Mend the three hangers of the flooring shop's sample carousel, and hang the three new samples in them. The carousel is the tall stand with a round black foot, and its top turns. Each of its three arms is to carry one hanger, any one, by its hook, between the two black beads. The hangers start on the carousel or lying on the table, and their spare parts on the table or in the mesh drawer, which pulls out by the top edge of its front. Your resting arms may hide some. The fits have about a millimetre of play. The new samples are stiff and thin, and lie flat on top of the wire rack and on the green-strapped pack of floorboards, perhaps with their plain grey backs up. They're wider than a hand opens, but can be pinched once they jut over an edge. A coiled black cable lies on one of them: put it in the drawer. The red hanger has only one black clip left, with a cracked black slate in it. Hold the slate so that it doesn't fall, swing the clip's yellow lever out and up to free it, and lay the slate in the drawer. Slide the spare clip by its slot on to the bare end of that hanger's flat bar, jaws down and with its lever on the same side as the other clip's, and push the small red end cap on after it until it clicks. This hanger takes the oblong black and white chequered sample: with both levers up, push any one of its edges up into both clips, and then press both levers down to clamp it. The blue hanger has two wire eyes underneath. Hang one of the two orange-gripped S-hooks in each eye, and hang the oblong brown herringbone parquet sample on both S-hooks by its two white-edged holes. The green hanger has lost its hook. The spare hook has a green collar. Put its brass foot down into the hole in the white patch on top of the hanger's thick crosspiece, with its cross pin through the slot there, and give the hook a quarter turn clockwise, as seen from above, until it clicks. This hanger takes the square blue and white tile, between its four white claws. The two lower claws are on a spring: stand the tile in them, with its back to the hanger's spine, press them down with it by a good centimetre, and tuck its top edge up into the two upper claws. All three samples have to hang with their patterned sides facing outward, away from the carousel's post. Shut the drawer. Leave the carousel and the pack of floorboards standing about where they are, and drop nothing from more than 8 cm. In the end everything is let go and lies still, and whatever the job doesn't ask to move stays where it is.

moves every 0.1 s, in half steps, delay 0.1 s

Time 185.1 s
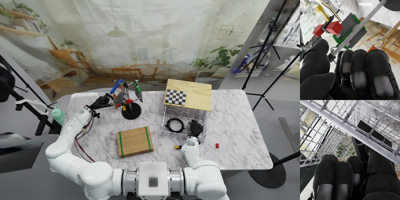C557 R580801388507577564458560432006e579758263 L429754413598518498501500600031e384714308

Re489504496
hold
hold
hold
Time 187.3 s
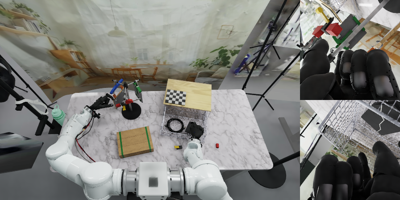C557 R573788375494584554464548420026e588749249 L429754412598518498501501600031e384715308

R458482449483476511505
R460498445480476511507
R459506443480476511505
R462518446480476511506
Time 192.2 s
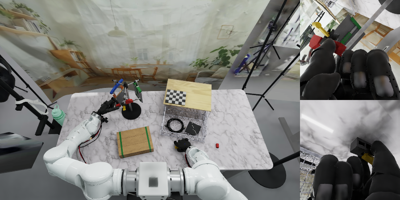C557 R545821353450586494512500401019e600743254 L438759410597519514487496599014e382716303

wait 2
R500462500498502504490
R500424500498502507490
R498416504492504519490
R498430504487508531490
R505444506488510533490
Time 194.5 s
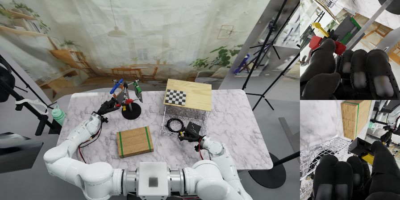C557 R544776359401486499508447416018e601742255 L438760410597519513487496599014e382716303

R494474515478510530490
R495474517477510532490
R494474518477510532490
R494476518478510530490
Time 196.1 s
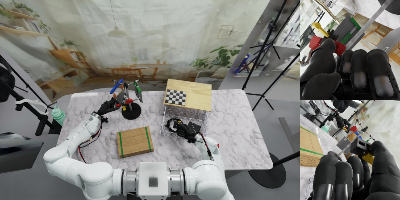C557 R537759374448436557551423461018e583754256 L438760410597519513487496599014e382716303

R482474525476510527490
R480476529474510529490
R478476530474508529490
R477474532475508526490e463514517
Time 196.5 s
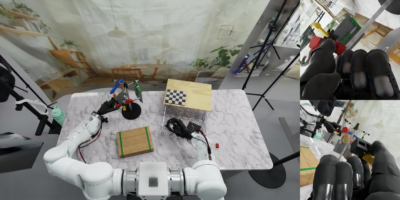C557 R533756380464441573564428473018e572759258 L438760410597519513487496599014e382716303

R478474533475510526490e470510517
R471480531473508524490
R467478532472508526490
R467476535472508526490e469510528
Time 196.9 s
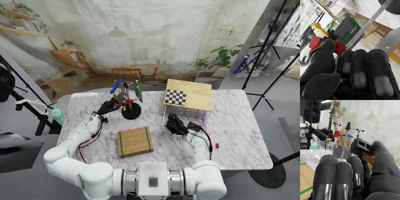C557 R529753386480454586574435483018e563761262 L438760410597519513487496599014e382716303

R468476536473508524490e494506531
R459484536471506518490
R456482538470508520490
R452478539469508522490
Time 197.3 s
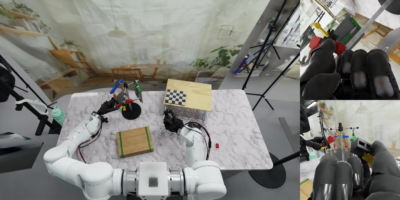C557 R522751394492473596583445491018e556763269 L438760410597519513487496599014e382716303

R450478540468506521490
R446482541468506518490
R444484543467506516490
R439486539466506515490
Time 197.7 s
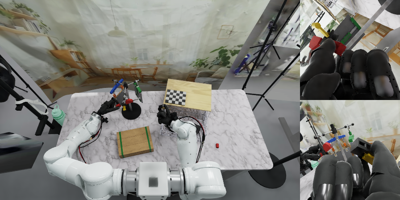C557 R513750402500498600589454499018e546763280 L438760410597519513487496599014e382716303

R438484540467506514490
R433486539466506512490e482484576
R433490539465504511490e497482582
R456492522481500502490
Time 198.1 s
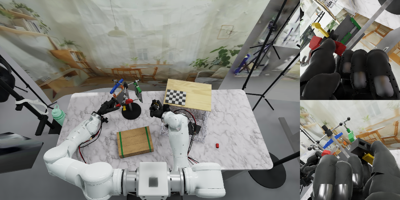C557 R501749410505525597593462505018e540760293 L438760410597519513487496599014e382716303

R462492520484500503490
R461498522475502505490e504482556
R456490522478502505490e512480560
R474494516490500500490
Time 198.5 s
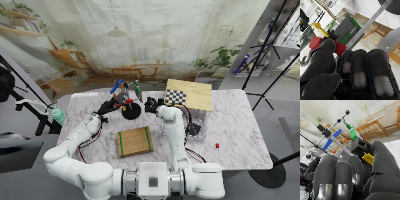C557 R495748414506539592594466508018e540757302 L438760410597519513487496599014e382716303

R475498507494500502490
R477502503e517496517
R473500501497500503490e525496518
R483504501
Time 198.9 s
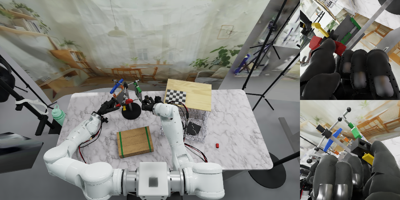C557 R490749415506542590594468509018e541755307 L438760410597519513487496599014e382716303

R483502501497498500490
R483502501
R480500501496500501490e510494515
R480500501e515494516
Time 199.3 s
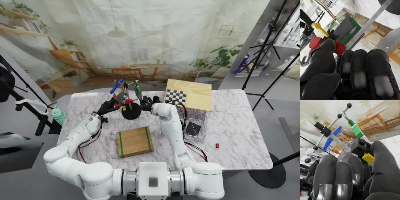C557 R487750415506545589594468510018e543755309 L438760410597519513487496599014e382716303

R491498502
R494498499
hold
hold
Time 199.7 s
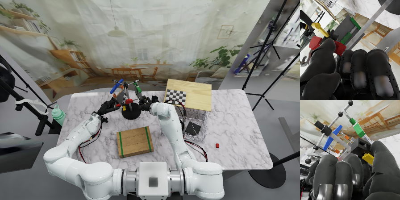C557 R486750415506545589594468510018e544754311 L438760410597519513487496599014e382716303

R493496501499500496490
R487494500500500490490
R486492501500500490490
R489494499
R494496499e509496508
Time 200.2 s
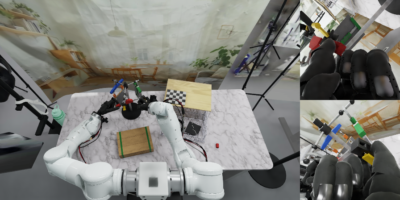C557 R485749416509545589592462510018e544753313 L438760410597519513487496599014e382716303

R496498498e511498507
hold
hold
hold
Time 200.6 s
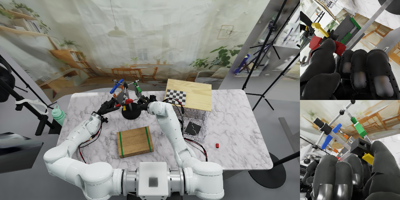C557 R485749416509545589592462510018e545753313 L438760410597519513487496599014e382716303

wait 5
R498500501
R494500502503500497490
R490502500
R489504499
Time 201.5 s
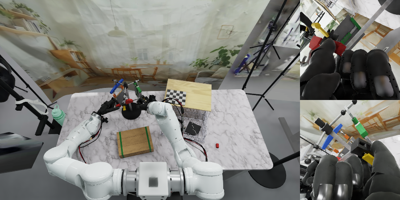C557 R484749416509544589592461509018e545753314 L438760410597519513487496599014e382716303

R489504499e508498504
R489504499e509498505
R493504498
hold
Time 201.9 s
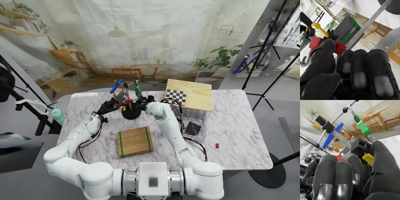C557 R482749416509544589592461509018e546752314 L438760410597519513487496599014e382716303

hold
hold
R494504499
R487506497
R479508496
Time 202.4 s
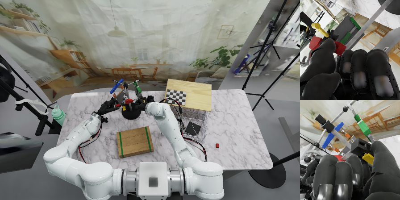C557 R481750416509544590592461509018e545752314 L438760410597519513487496599014e382716303

R475510495
R475512495
R478510495
R482510497
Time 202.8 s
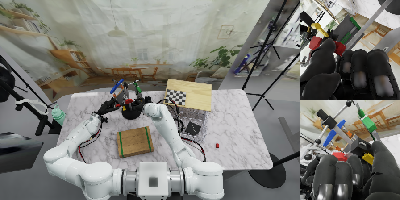C557 R477751415509543590592461509018e543752314 L438760410597519513487496599014e382716303

R487506497
R489506496
R487506497
R485508497e500498503
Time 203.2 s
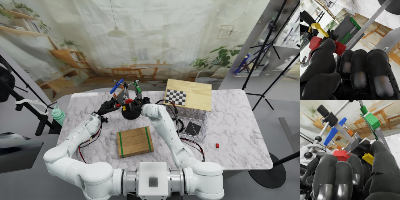C557 R474752415509543590592461509018e542752314 L438760410597519513487496599014e382716303

R485508497
R492506499
R497502500
hold
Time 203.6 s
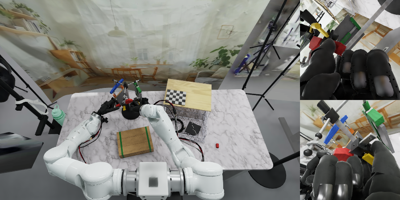C557 R473753414509544590592461509018e542752314 L438760410597519513487496599014e382716303

hold
R499502498500500497518
R499502498500500497518
R499500498500500500511
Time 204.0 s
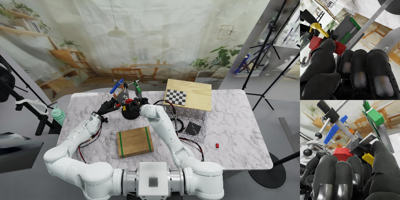C557 R473753414510543590591460509029e542752314 L438760410597519513487496599014e382716303

hold
hold
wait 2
R505506481508496501500
R508510465514494501500
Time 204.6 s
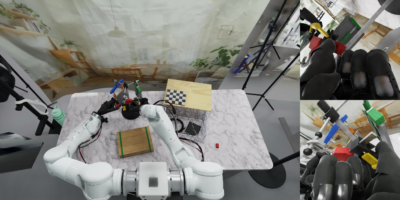C557 R473753413508541591592461509030e543753312 L438760410597519513487496599014e382716303

R511518463511494501500
R508514478520490502500
R507512489528486503500
R508518491529486504500
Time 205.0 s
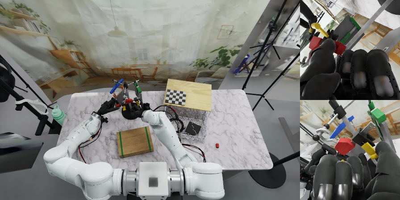C557 R474754409501526596592462510030e549758304 L438760410597519513487496599014e382716303

R508518491529486504500
R509520492530486502500
R508520494530486502500
R508520494531486503500e526506481
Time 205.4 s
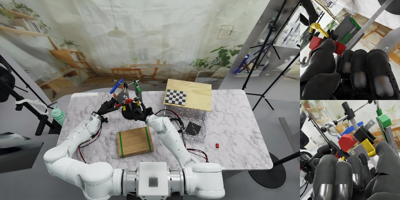C557 R475756407490503599592463510030e556760299 L438760410597519513487496599014e382716303

R508522494531486503500e524504485
R511524494528486503500
R512522496528486503500
R507520497530486502500
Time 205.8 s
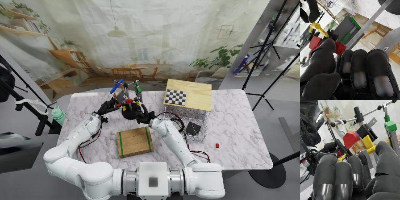C557 R476758406480479596593464512030e561760298 L438760410597519513487496599014e382716303

R507518497530486502500
R504514499516492500500
R504512502
hold
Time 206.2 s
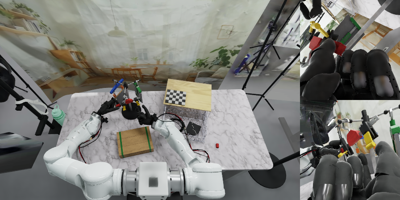C557 R477760406475467591592464512030e563759300 L438760410597519513487496599014e382716303

hold
R498498510499498498496
R494494521
R493488526497500500500
R492488525
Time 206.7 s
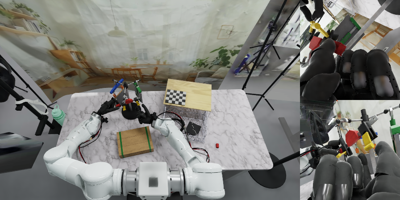C557 R476759408474468591592463514029e562758302 L438760410597519513487496599014e382716303

R495492517499500498480
R499498506500500500480
R501500502500500500495
R501500502500500500495
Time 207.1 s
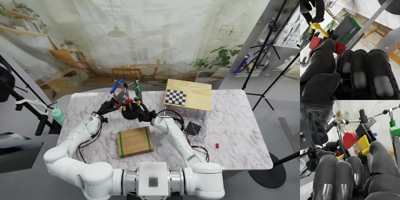C557 R475758410474468591592463514016e561758304 L438760410597519513487496599014e382716303

R500500500500500500495
R500498497485506497490
R501496494469512497490
R498490488466514496504
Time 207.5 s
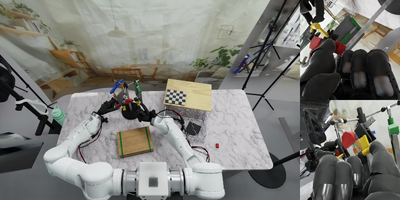C557 R475758410477480595592463514016e560758303 L438760410597519513487496599014e382716303

R498490488465514495500
R498490488465514495500
R498490488466514496500
R498490491466514496500
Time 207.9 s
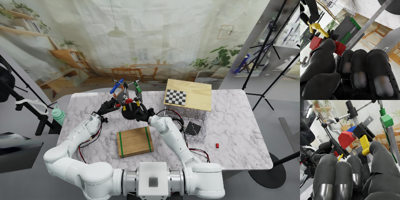C557 R475757408487506599592463514016e555759301 L438760410597519513487496599014e382716303

R497488493465514495500
R497488493465514495500e454492514
R496488495466514496500e454490519
R496488495465514498500
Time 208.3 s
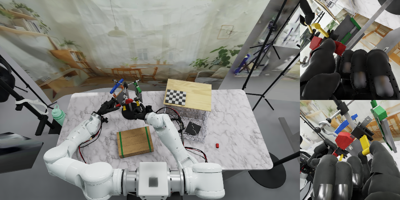C557 R475756407498532595592463514016e548758304 L438760410597519513487496599014e382716303

R497488497465514495500
R496486498465514495500
R496486501465514495500
R496488501467514494500
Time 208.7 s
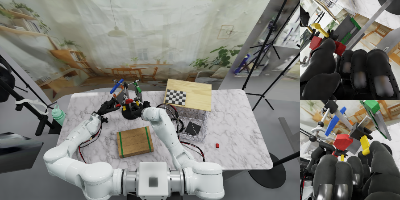C557 R474754405509556582592464514016e542753311 L438760410597519513487496599014e382716303

R496488501467514494500e495456563
R497492503482508497500e504472543
R501494504
hold
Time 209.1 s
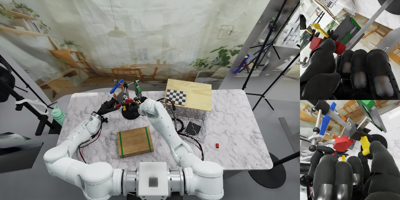C557 R474752405515567573592464514015e540748319 L438760410597519513487496599014e382716303

hold
hold
R501502502499500498518
R501502502499500498518
R501502502500500500509
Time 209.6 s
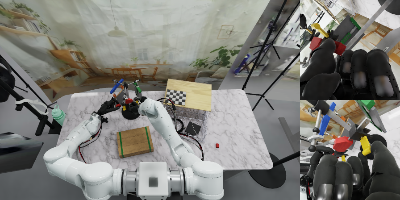C557 R474752406516567572592463514026e541748319 L438760410597519513487496599014e382716303

hold
hold
hold
R514488476504502499500
R528478452510504497500
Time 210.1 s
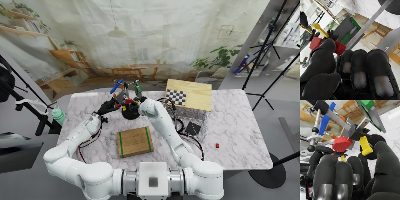C557 R475752404517566573592463513027e542749318 L438760410597519513487496599014e382716303

R522480451510504497500
R535500464513504497500
R554516471517506496500
R565528473518508493500
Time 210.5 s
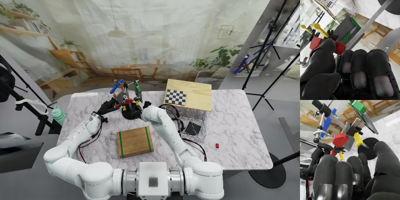C557 R484750397522558579591459505027e549754311 L438760410597519513487496599014e382716303

R541520477512506496500
R541518477512506496500
R554518474515506493500
R566526470516506492500
